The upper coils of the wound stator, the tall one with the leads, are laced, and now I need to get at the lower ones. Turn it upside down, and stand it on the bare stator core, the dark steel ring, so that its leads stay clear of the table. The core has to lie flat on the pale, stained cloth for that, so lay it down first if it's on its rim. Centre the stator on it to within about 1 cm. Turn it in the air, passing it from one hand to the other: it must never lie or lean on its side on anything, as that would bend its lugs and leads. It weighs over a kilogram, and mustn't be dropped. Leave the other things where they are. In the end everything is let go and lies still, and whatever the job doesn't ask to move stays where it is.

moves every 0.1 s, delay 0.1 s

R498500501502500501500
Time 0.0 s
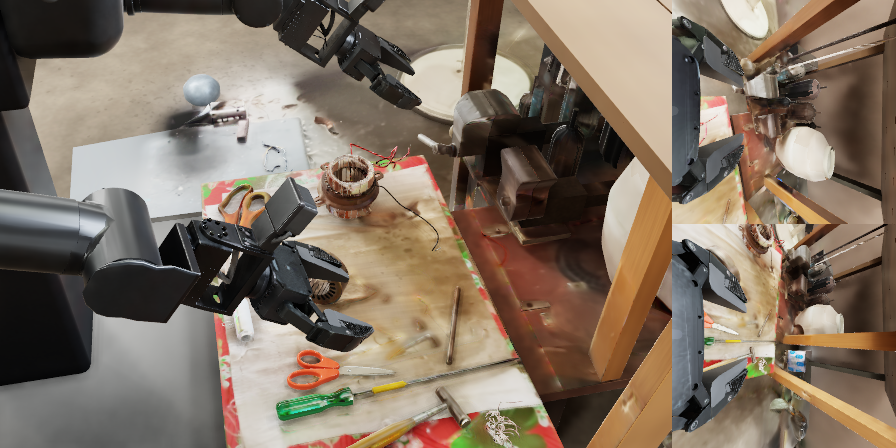C543 R511685413577557527533500406082e395598371 L537685536581558506507501400082e406619520

R497501502504500503500
R493502505507500506500e507496480
R491502507510499507500e510495475
R487503511515498510491
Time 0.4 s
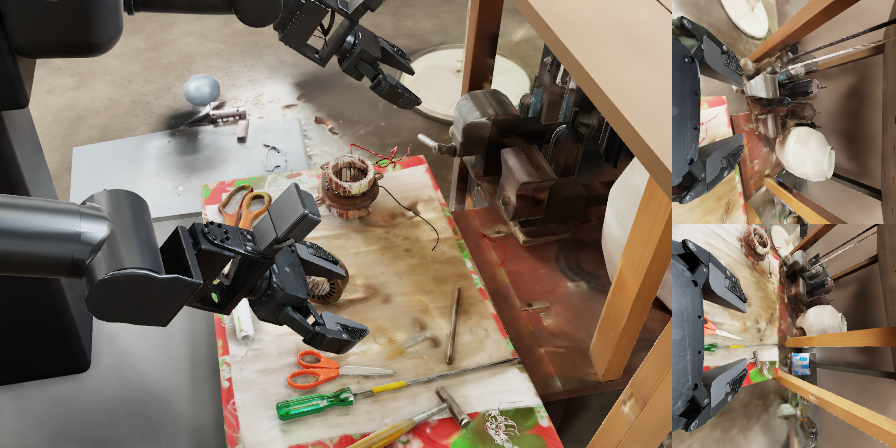C543 R508686415573560533533512406082e397597368 L537685536581558506507501400082e406619520

R483505513519499513491
R483504512520499514486
R482505512521499515489e511498484
R482507511521499516488e514501484
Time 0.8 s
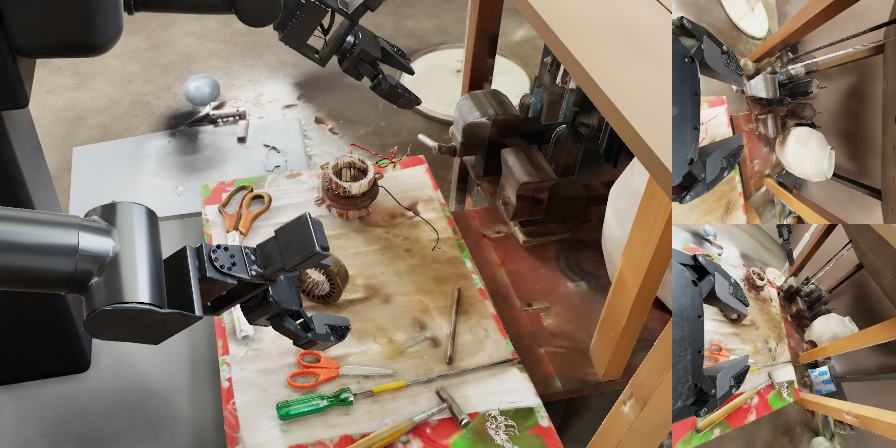C543 R500688422559560554527548416069e400596363 L537685536581558506507501400082e406619520

R481507512521499516492
R481507513522499516489
R482509513522499516492
R486514516520499515491
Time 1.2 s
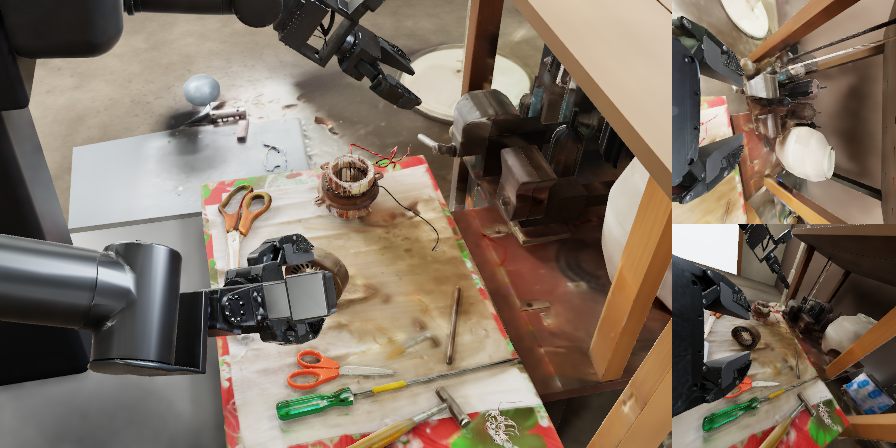C543 R492690429544551574513578439058e406599360 L537685536581558506507501400082e406619520

R488518520519499514494
R492522524518500513494
R495525526516500512500
R498524525512499509500
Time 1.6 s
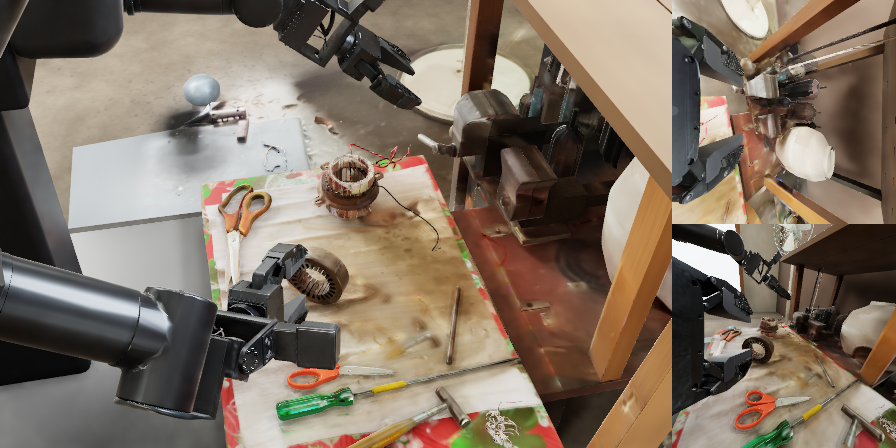C543 R487697438534537586497592462051e416607365 L537685536581558506507501400082e406619520

R500522522509500507500
R501516516505500505500
R500512511503500503500
R501505504
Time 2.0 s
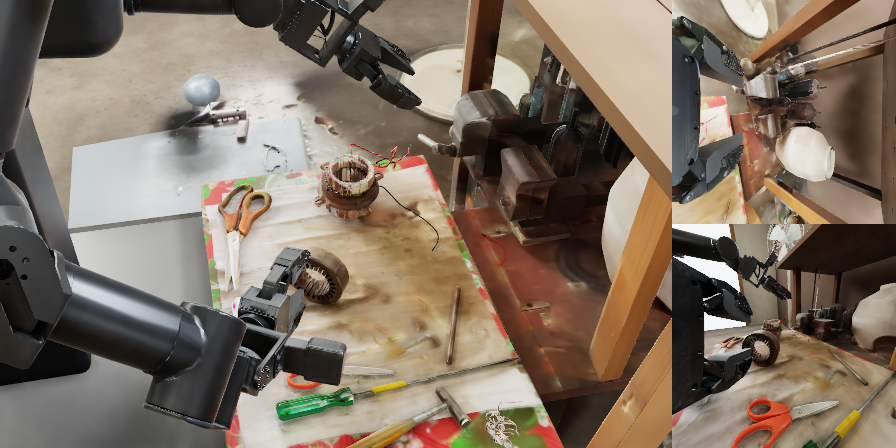C543 R488704445532531590490595471050e425613370 L537685536581558506507501400082e406619520

R500502501e506500497
Re504499496
R499502500
hold
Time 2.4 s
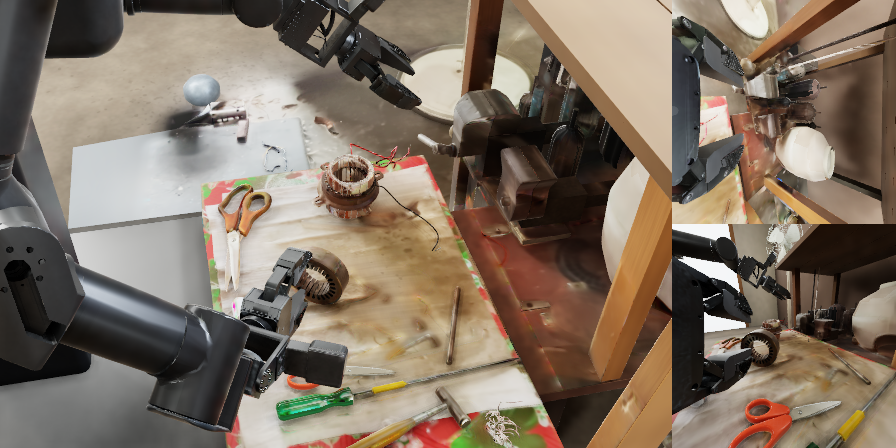C543 R488705445532531590490595471050e427613370 L537685536581558506507501400082e406619520

hold
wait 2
R501500503
R501501506
R503502512
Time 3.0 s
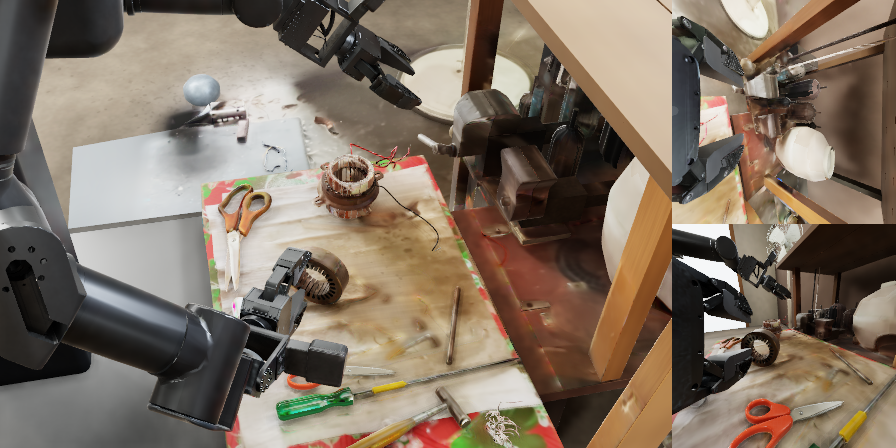C543 R488705447532531590490595471050e427614371 L537685536581558506507501400082e406619520

R504504515500499501500
R505504516
R505504514
R504505514
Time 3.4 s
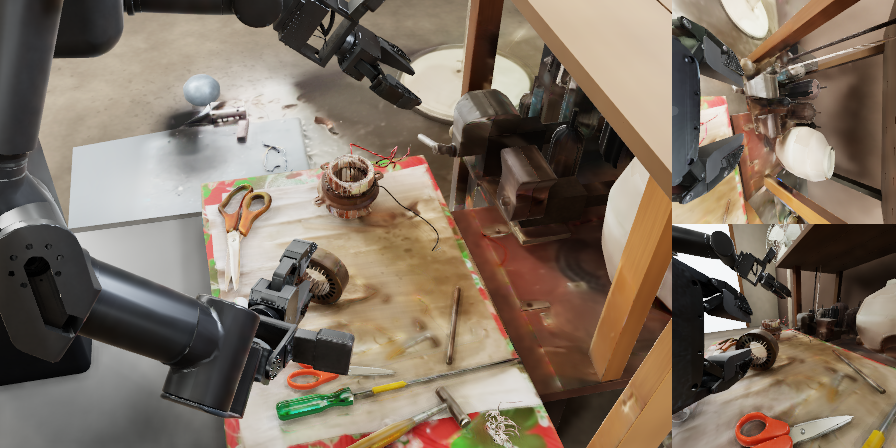C543 R490706453531531590490595471050e430616374 L537685536581558506507501400082e406619520

R504506514e510503504
R505505513e511502502
R502506512
R502504509
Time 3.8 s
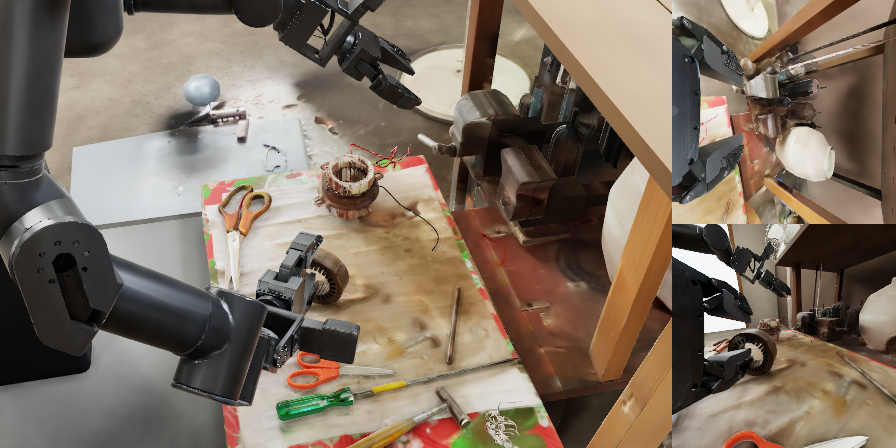C543 R492708458531531590490595471050e433617377 L537685536581558506507501400082e406619520

R501502506
R501502502500500500460
R500502501500500500460
R500501501500500500460
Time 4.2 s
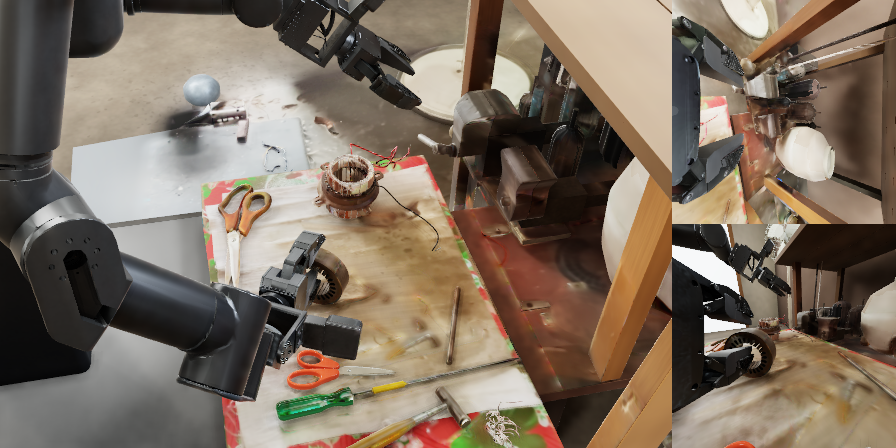C543 R492708459531530590490595471029e434617378 L537685536581558506507501400082e406619520

R499501500499500500471
R499501500499500500471
R499501500500500500471
hold
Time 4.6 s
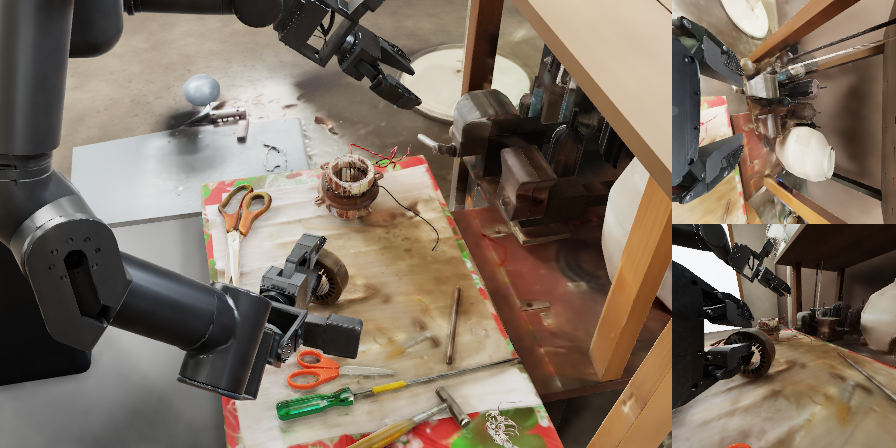C543 R492708459531530590490595471029e434617378 L537685536581558506507501400082e406619520

hold
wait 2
R499499500
R499498500
R499494500
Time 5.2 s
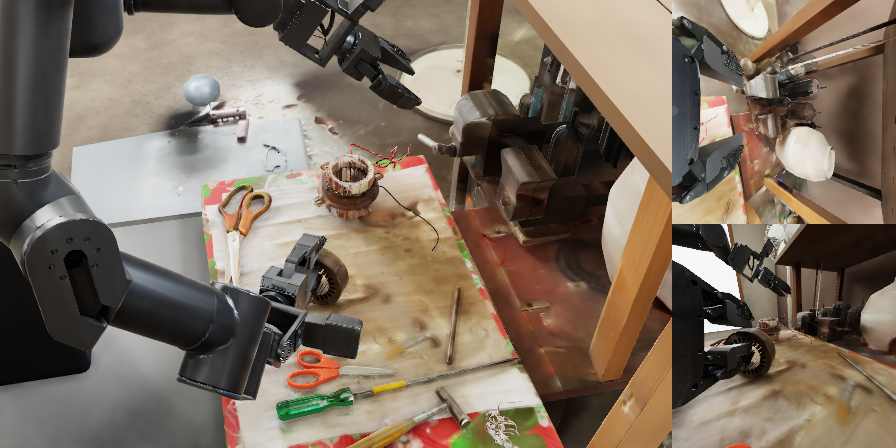C543 R492708459531531590490595470029e433617377 L537685536581558506507501400082e406619520

R499490499
R501486500499498499490
R503483502498496497473e499494483
R505482504496493495478e503494481
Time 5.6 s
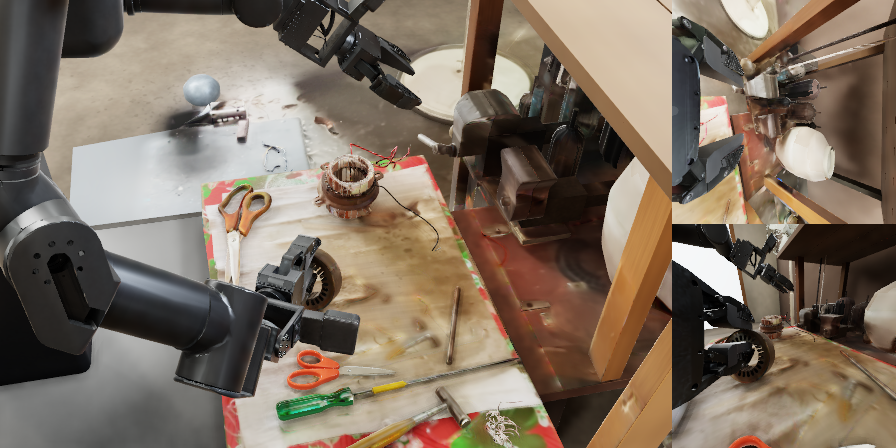C543 R491707458528536589490593465022e432616374 L537685536581558506507501400082e406619520

R502484506494490494478
R501486507493487493478
R501489506491485492490
R503490507489484491490
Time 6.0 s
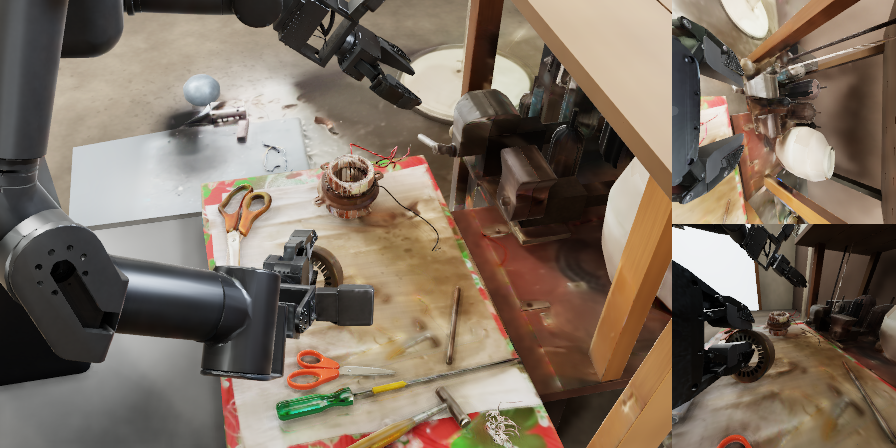C543 R489706457515549586505587450022e435614368 L537685536581558506507501400082e406619520

R504490509489483491490
R503490509489482491490
R503491509488482491490
R502491509488482491490
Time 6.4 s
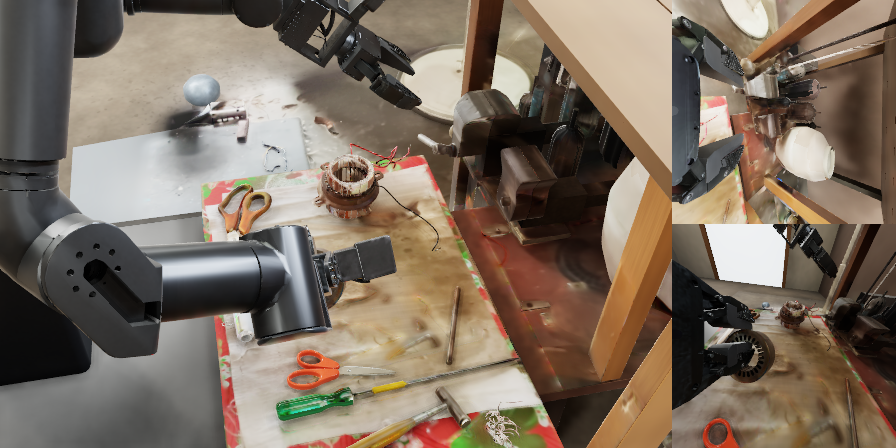C543 R488707457500566575529572437022e442613365 L537685536581558506507501400082e406619520

R502491510489482491490
R502493509489482491490
R501494509488483491490
R500495509488483492490
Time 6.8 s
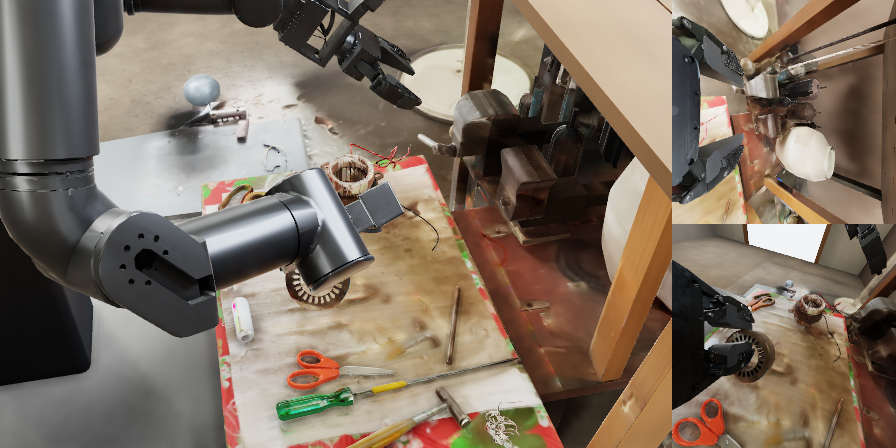C543 R487708456492582557554552434022e451613367 L537685536581558506507501400082e406619520

R499496511488482492490
R500499510488482492490
R499501510488482493490
R498504509488482493490
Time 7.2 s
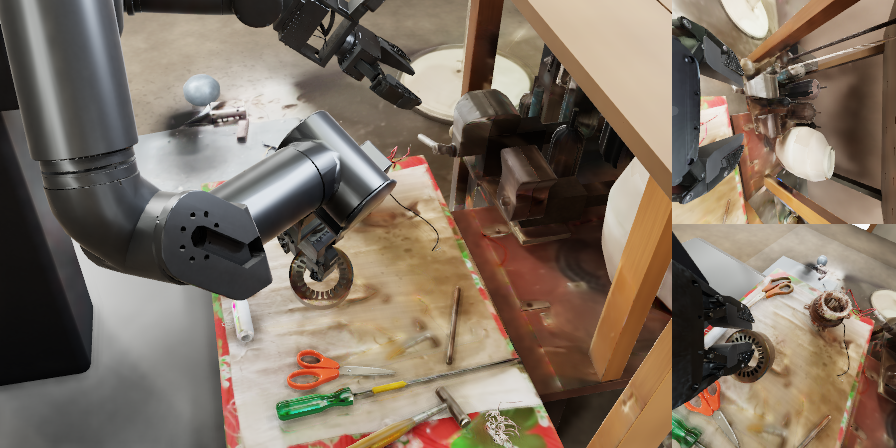C543 R486710457490593536575531441022e460615375 L537685536581558506507501400082e406619520

R498506508487482492490
R497507506487483493490
R496508506487483494490
R498511504488485494490
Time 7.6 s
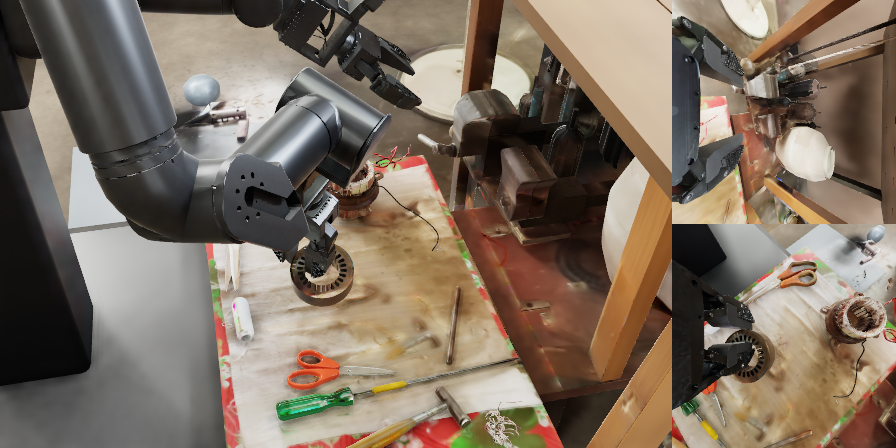C543 R485715457494599514590511458022e467616387 L537685536581558506507501400082e406619520

R498512504490487494490
R498512503492490496490e515496522
R498512502494492497490e515495518
R504511501497495497490
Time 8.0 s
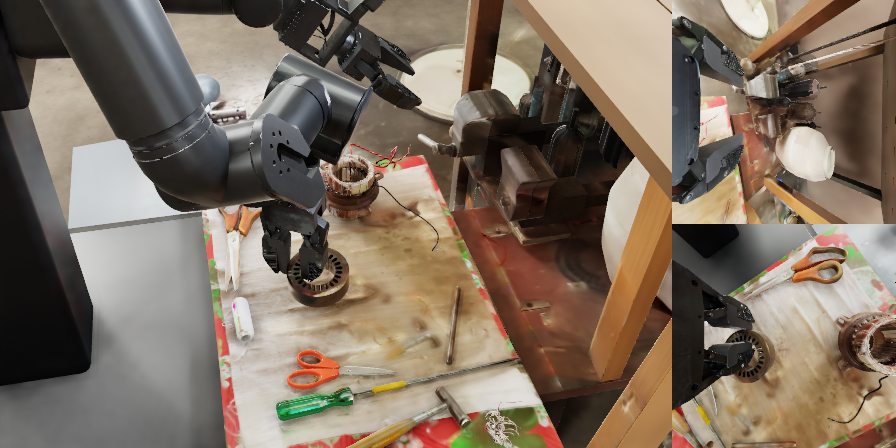C543 R483720458500600501596501471022e471615397 L537685536581558506507501400082e406619520

R503510501
R500506503
R501503503
R501500504e507497504
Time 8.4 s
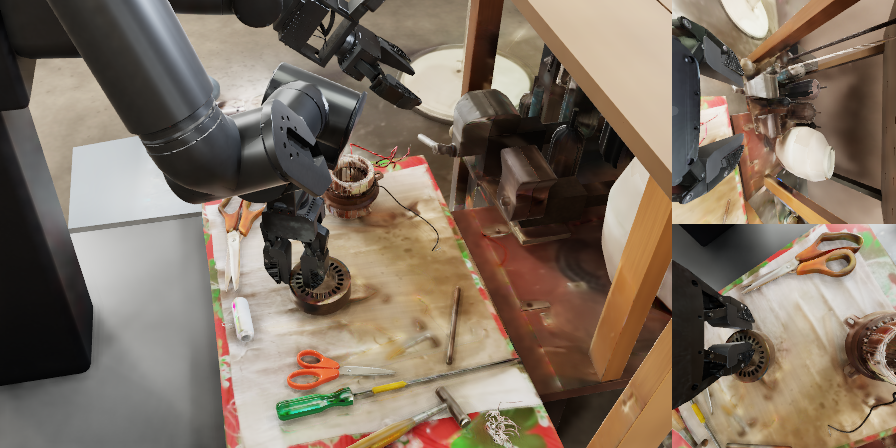C543 R483724457500600499596499473022e473614399 L537685536581558506507501400082e406619520

R502499504e507497503
R504499503
R503498503
R500498504
